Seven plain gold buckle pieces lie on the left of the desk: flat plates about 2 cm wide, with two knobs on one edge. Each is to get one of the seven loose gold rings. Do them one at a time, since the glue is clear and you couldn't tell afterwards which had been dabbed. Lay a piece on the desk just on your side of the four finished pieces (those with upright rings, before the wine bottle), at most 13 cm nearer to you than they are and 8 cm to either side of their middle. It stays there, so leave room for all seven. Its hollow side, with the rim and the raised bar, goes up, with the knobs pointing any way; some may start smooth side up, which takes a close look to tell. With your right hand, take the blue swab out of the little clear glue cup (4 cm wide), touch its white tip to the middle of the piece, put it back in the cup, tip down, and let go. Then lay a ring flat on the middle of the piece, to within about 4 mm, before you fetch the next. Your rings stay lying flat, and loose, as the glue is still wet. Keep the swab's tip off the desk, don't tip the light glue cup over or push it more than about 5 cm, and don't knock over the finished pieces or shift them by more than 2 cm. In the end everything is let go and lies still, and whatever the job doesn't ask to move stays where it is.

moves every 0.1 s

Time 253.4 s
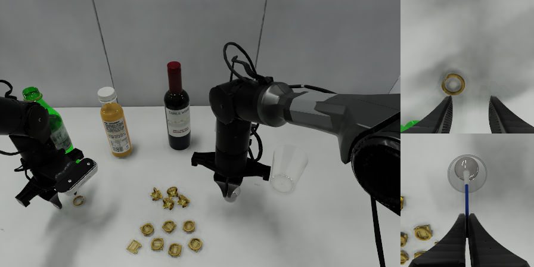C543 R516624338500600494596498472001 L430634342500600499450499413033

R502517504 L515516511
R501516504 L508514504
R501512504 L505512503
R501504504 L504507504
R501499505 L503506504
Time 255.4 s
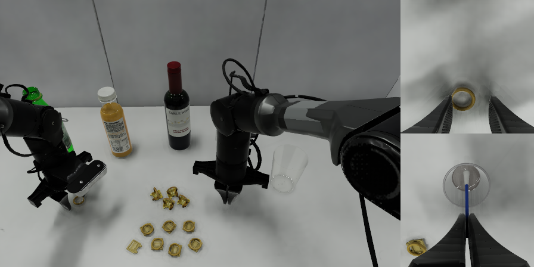C543 R517630339500600495596499473001 L432638342499600497451497413033

R500499500500500500529 L502501502
R500499500500500500529 L501496501
R500494500500500500519 L503495504
R500489500 L505495507
R504480496502492501500 L504497506
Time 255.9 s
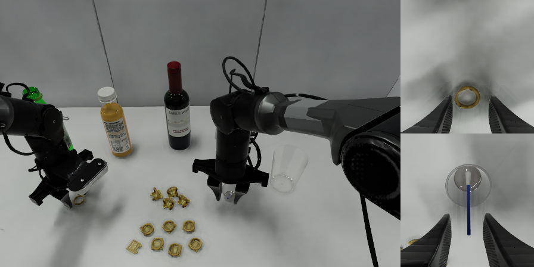C543 R516629339499600496596500473029 L433637344500600498451498413033

R508473491505484502500 L503499504
R516475482509470503500 L502503501
R522483476513460503500 L502504501
R524493475516454502500 L502504501
R523498476518453501500 L501503501
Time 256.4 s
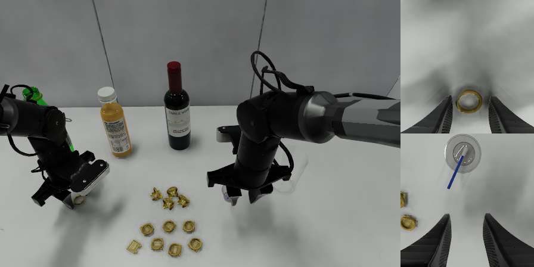C543 R523620331493599508598505518029 L433639344499600497451497413033

R519500482516461500500 L501502502
R515500486513469500500 L501502502
R509500493508482500500 L501501502
R505501497504491500500 L501501502
R502501499502497500500 L501502501
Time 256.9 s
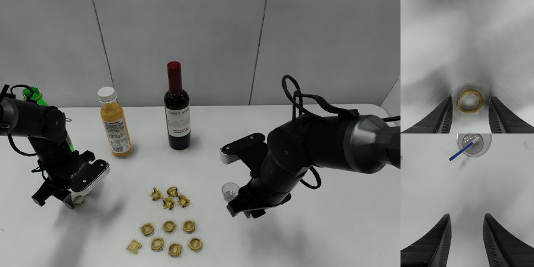C543 R527619327488597519587501550029 L433639344499600497451497413033

R502502499 L501501501
R502502498
R503502498 L501501498
R502501498 L501501498
L500501498
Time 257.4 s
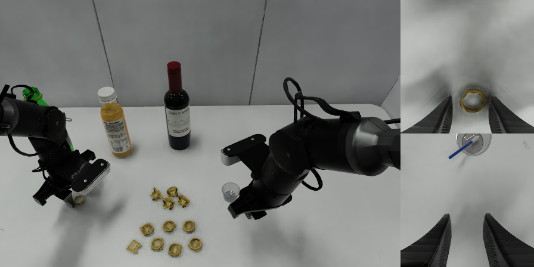C543 R528620326488597519587501550029 L433639345500600498451498413033

hold
hold
hold
L501501498500501500485
L501500498500501500485
L500500497499500500492
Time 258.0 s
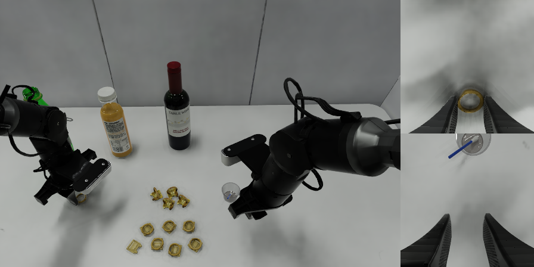C543 R528620326488597519586501550029 L434639345500600500451500413024

L499500497
L499495496499500500495
L499490497499500500495
L507482491499495500506
L515474486498491500500
L529474477499482500500
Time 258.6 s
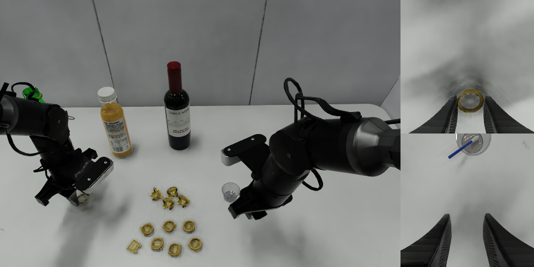C543 R528620326488597519586501550029 L437635342500600499455499410024

L538478470499476501500
L547486463499470501500
L551491460499467501500
L551493460501467501500
L551493463502468500500
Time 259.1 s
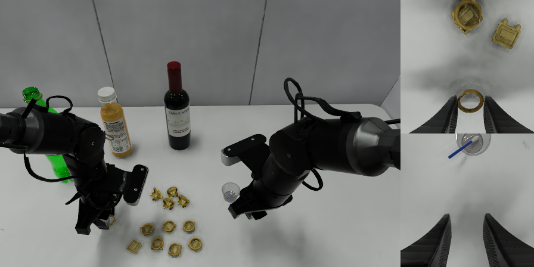C543 R528620326488597519586501550029 L457632325498600495493495400024

L544494471503473499500
L538495477504477498500
L523499487504484498500
L512502495503490499500
L505503501502495499500
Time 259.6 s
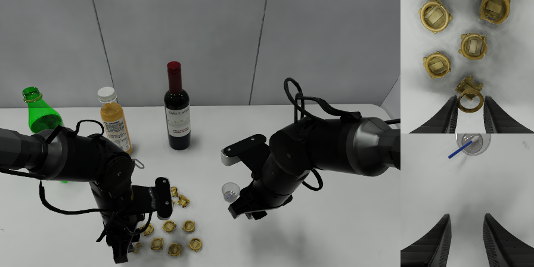C543 R528620326488597519586501550029 L468633316498600497518497402024

L502503503
L501502503
L501500503
L501498503
L501497503
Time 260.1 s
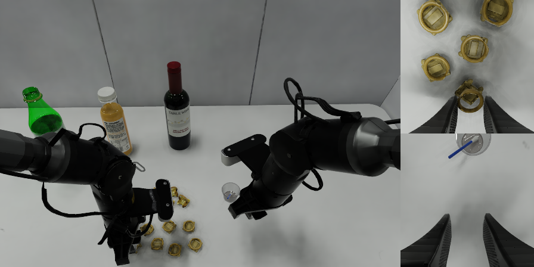C543 R528620326488597519586501550029 L468635316498600497519498402024

L501498503
L501498502
L501498502
L501498502
L501498502
L500498501
L500498501
L501498501
L500499501
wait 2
L500504500
L499509499
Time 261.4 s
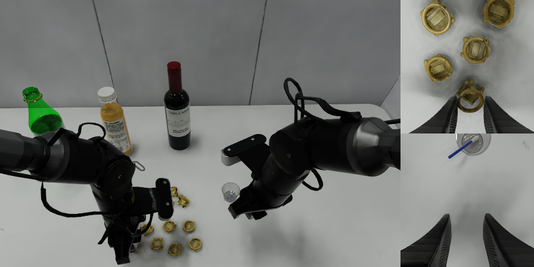C543 R528620326488597519586501550029 L469634317499600498519499402024

L499511499
L498514497
L497512496
L497509496
L497506496
